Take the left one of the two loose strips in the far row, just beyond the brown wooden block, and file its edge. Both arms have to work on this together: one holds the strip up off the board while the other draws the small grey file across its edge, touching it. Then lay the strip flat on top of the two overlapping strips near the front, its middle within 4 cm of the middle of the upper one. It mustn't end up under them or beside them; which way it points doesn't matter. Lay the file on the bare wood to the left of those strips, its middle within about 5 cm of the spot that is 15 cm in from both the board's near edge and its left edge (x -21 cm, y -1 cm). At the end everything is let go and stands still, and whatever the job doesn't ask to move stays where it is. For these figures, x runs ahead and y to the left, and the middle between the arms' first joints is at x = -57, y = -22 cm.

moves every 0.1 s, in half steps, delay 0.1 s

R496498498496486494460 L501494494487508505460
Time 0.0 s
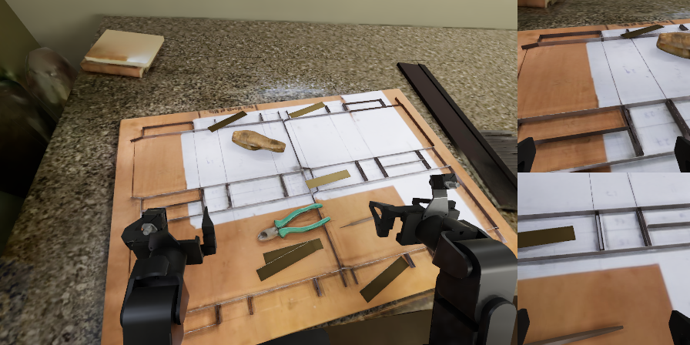C559 R580610297491564576599499512092e603632203 L469610289495539592600499506093e466634178

R493494497493472486460 L500482489473514508460
R503488499493470482460 L493458491476514511460
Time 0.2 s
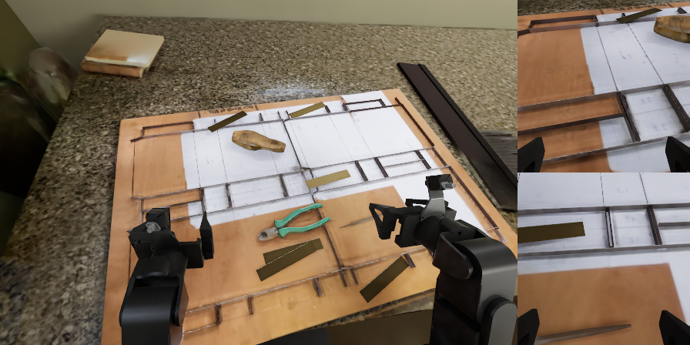C559 R580611296487566574598497520064e606631204 L469613286498550587600501502066e463633181

R500486504493470482462 L497442497482516512476
R496488505493468482478e587454542 L499454493477516512493
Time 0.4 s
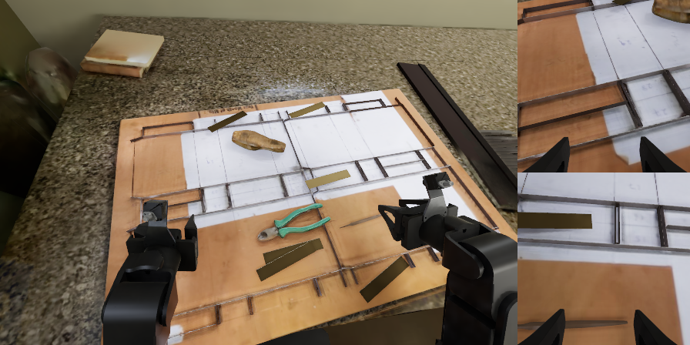C559 R579609296483569570595492531033e612628207 L469608285501557582600504496043e457631186

R497492503493468482494e597446542 L498462490475516513500
R506492502492468477500 L502460494477516512500
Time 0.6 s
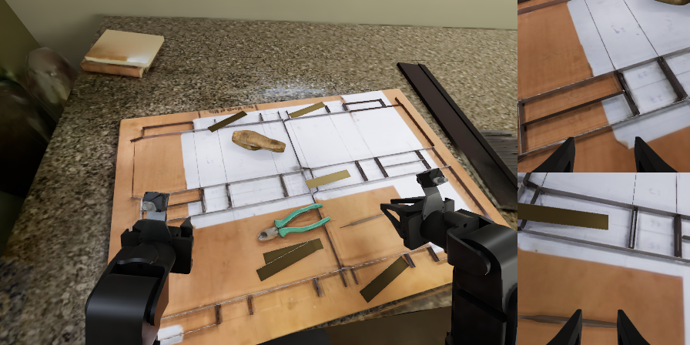C559 R578609295478572565590489542025e620624210 L469607283504567574599507489042e450628191

R497492503490468483500 L502460496476516511500e268336574
R494492504492468483500e572436546 L490466493473522523500e265286582
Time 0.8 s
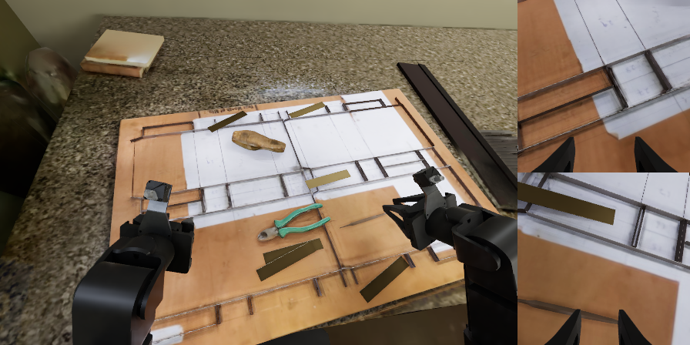C559 R576608295472577558581487556026e628618215 L470604282509577564598505481042e425608200

R499492502493470482500e581422545 L482466497475522528500
R513494501491470475500 L508474512475522513500
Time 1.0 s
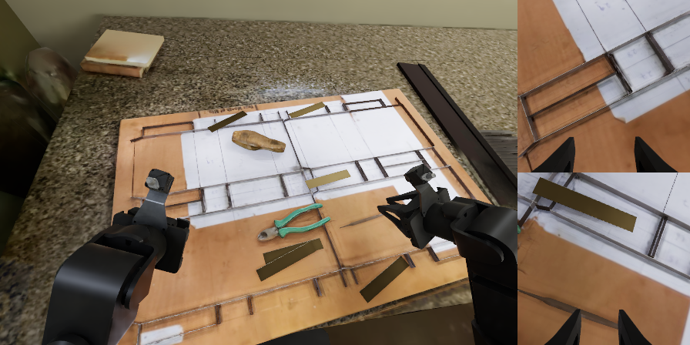C559 R576608294472580552574483566026e635611219 L470600282509583555595508471042e413592207

R497494501491468481500 L509482525473522512500e461376570
R494496504493472486500e543432542 L491490557486510507500e482412558
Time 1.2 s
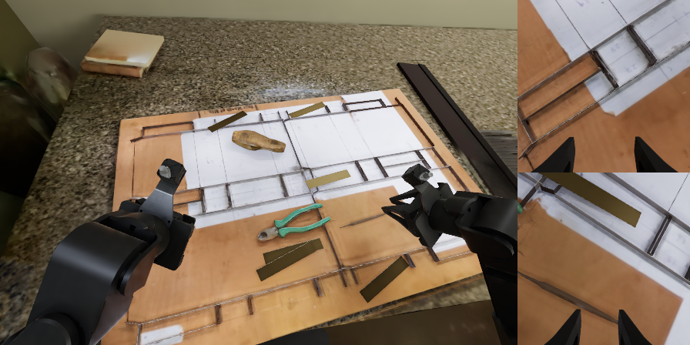C559 R574607294470582548566482573026e639606222 L473600282512587547593507463042e410584212

R506496502494478484500e546428535 L483496580500502504500
R512496503494480482500 L494514576498502499500
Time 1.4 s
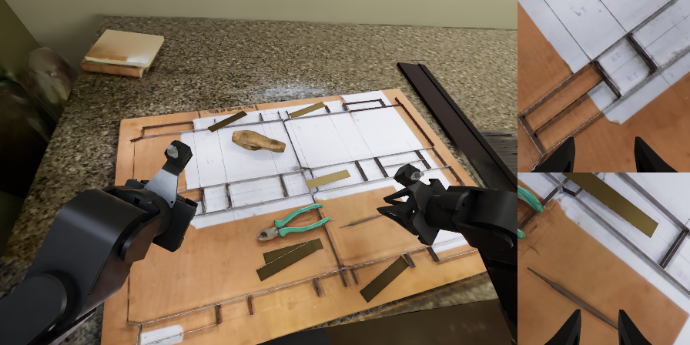C559 R574607294470586542557481580026e643599226 L470599291511587547592509461042e410578217

R501494503493478486500 L506516577498504495500
R499496502492480488500e523440532 L508502584502504494500e514466548
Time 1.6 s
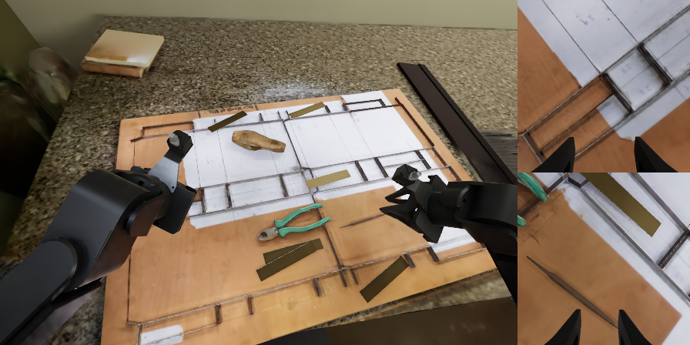C559 R573607293469588537549482585026e645595230 L472601298516587547591506458042e412577221

R505496504495482487500e529432530 L501502583502502494500e513458547
R514496504496480485500 L494502580502504501500
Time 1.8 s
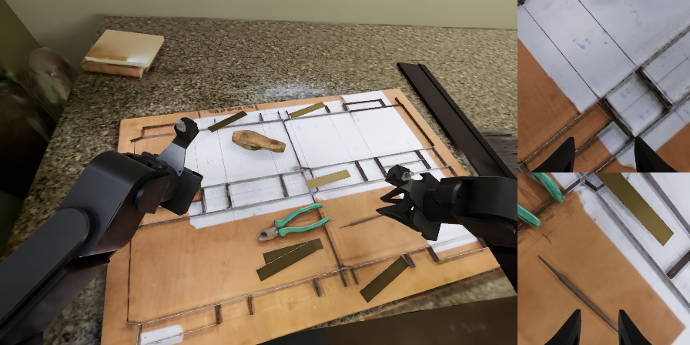C559 R573607294471589534544481588026e646591232 L473602304517586547590506456042e412575224

R504498502492480488500 L498508580499504497500
R501496503492482488500e511444531 L507508581500504496500
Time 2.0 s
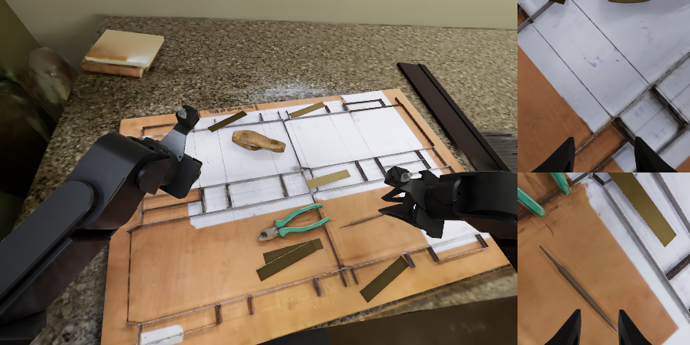C559 R573607293472591529537482591026e647586235 L472602311520586547589505454042e415573227

R498494504494480489500e513434532 L504506582502502494500
R512494503496478485500 L500506581502502494500
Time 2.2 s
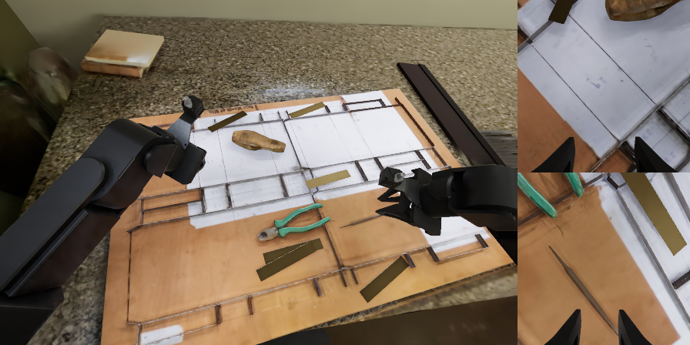C559 R571606293472593525528483595026e647582238 L473603319523585548587504452042e418573231

R508498501494482489500 L501506579500502496500e536478548
R504498502492482488500e502450527 L500504581500502496500e541474552
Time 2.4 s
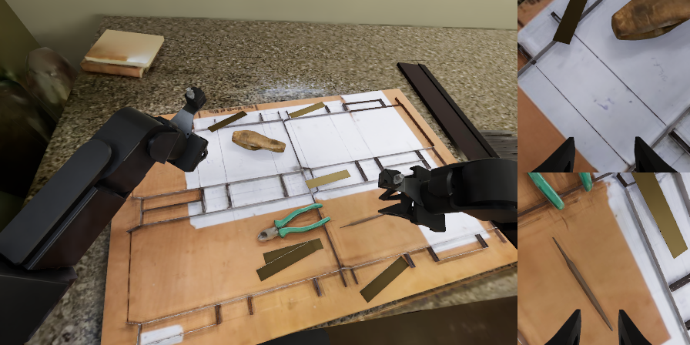C559 R572606293474594521521484597026e647578240 L474605325526584547586502449042e421572236

R499494502492480488500e499440532 L499502584501502498500
R507492505497480486500 L498504580501500498500
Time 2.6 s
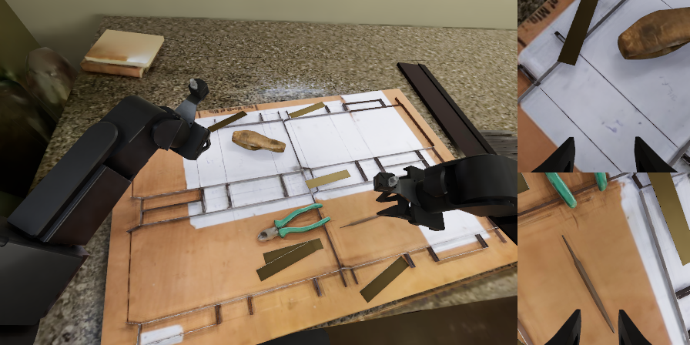C559 R570606292476596516511486598026e647574243 L474605333528583548585502447042e425570240

R511498505497490492500 L498502551
R506502501494492493500e503456514 L496500544501500498500
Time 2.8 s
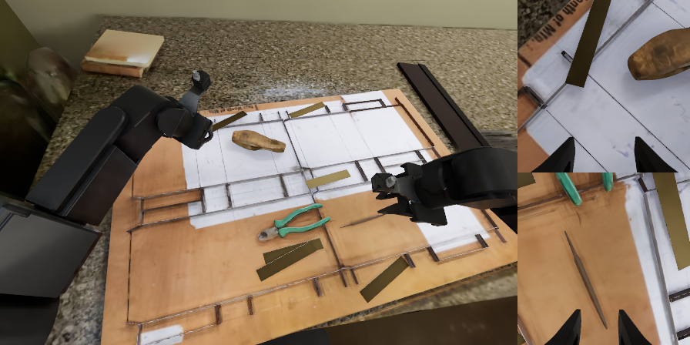C559 R570606292478597513506488599026e646569246 L475606339530583547584500446042e428568244

R502496501496490494500e501446518 L500500546
R511490505499490491500 L498498549500498500500
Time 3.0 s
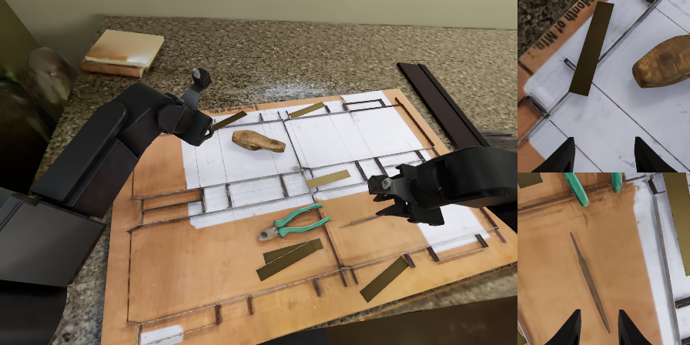C559 R569606292479597511501489599026e646567247 L474607342531582548584500445042e431567246

R512496503496494494500 L505494539500500500500
R509500499496494494500e501460509 L499496532500500500500
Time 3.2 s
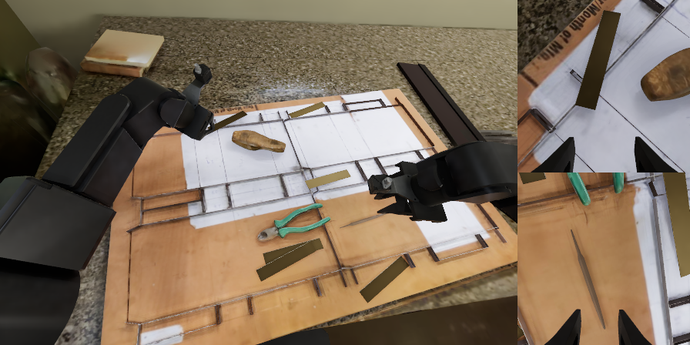C559 R570605292480598510499490599026e646563249 L476607345532582547583499444042e434566249

R504496502500494496500e502450512 L496494529
R510492502501496494500 L498494525
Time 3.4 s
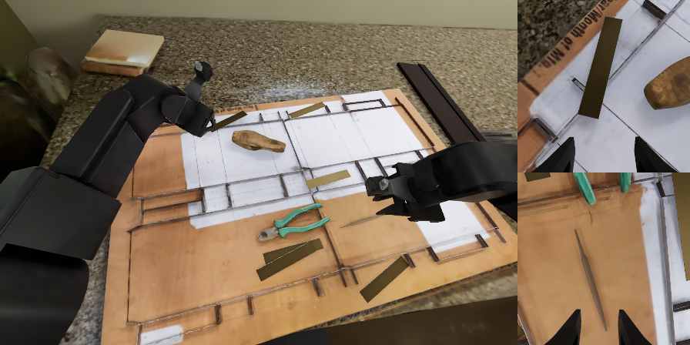C559 R569605292481598509496490599026e645559250 L475608348533582547583498444042e436564251

R513498501498498495500 L503492523502500501500
R505500498493484491500 L504490515
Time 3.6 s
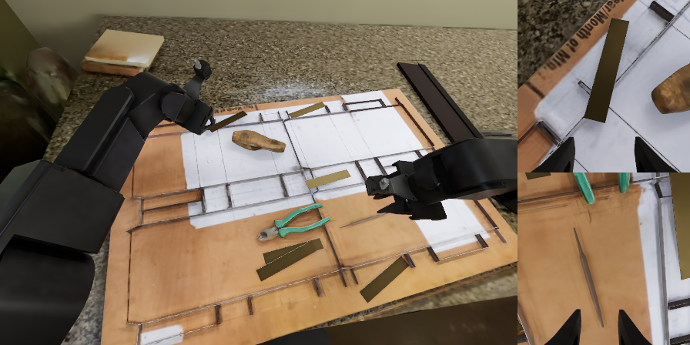C559 R570605292482598508495491599026e645558251 L475608349534582547583498444042e437564252

R500494500490472487500e476442531 L500490511
R491490507493470486500e463428541 L501488507
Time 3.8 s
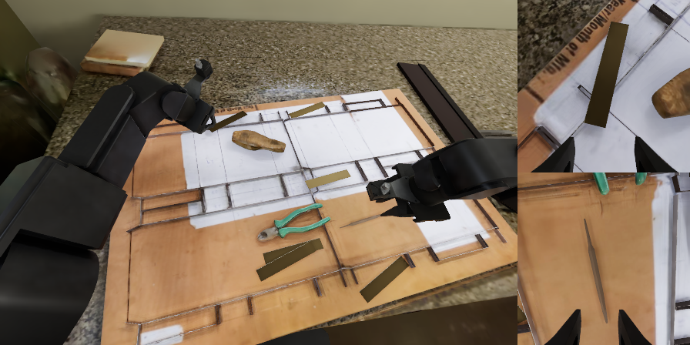C559 R570605291487599502481496598026e642552254 L475608349534582547583498444042e438564252

R495488507493470482500 L503488508
R497496501493484491500 L503488508
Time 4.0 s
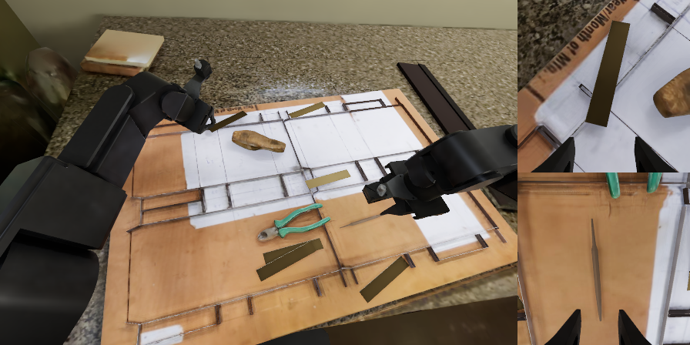C559 R570604291491600499472499596026e640549256 L475608349534582547583498444042e438563252

R498502504 L503488508
R504498502 L506490507
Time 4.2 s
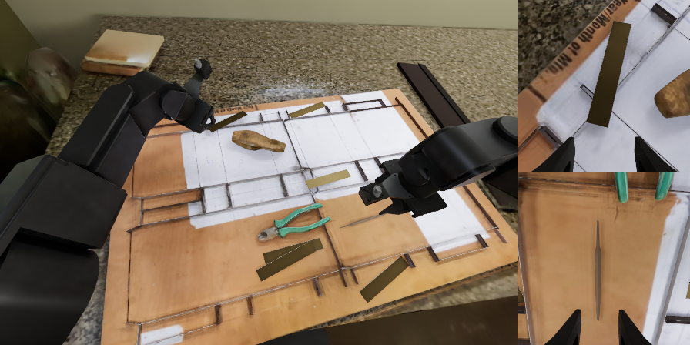C559 R569604291492600497471500596026e638548258 L475607350533582547583499444042e438563253

R506498502 L504496502
R506498502
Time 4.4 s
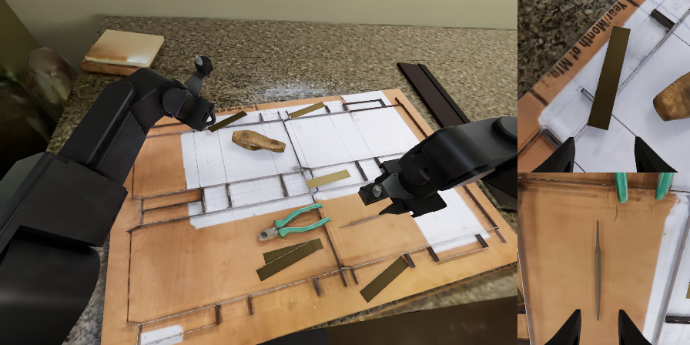C559 R569604291492600497471500596026e638548258 L475607350533582547583499444042e438563253

R506498502
R502496501
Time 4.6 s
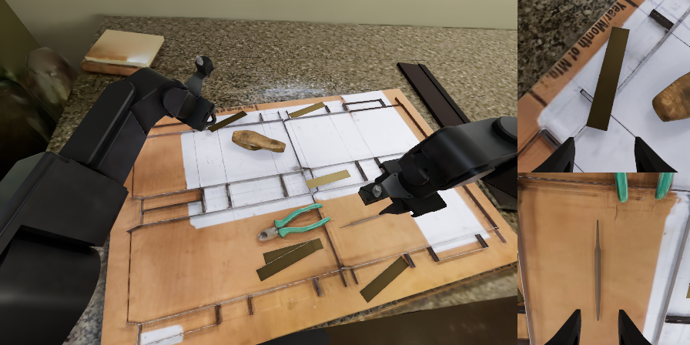C559 R569604291493600497471500596026e638548258 L475607350533582547583499444042e439563253

hold
hold
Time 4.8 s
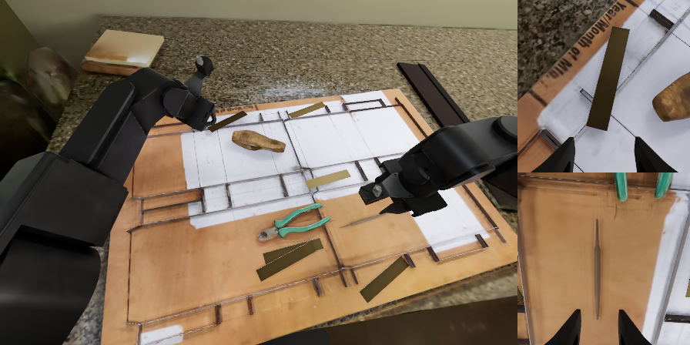C559 R569604292493600498471500596026e638548258 L475607350533582547583499444042e439563253

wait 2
R497522497501500498500 L503520512
R496544494502500494500 L509538524
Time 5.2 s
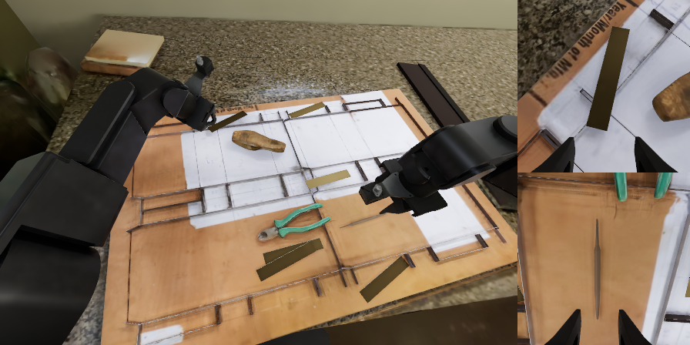C559 R570605293494600499472499596026e638548258 L476609352533581548582500443042e441562254

R495560491501498492500 L512552529
R488570482498496495500e481508514 L512552529
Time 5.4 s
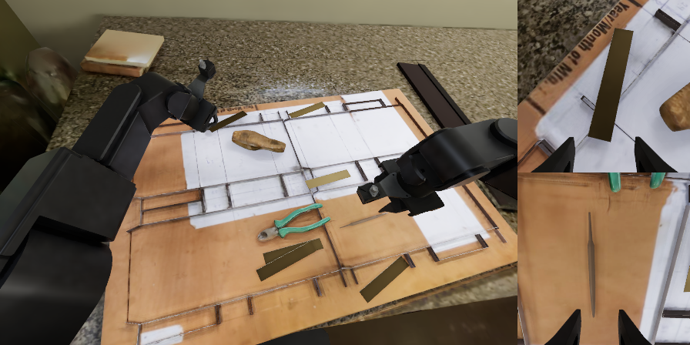C559 R569611292495600500473499596026e637550258 L479614354534581548582500442042e447562257

R486546487e481484514 L497532518496494500500
R499532491501496492500 L486522507496492500500
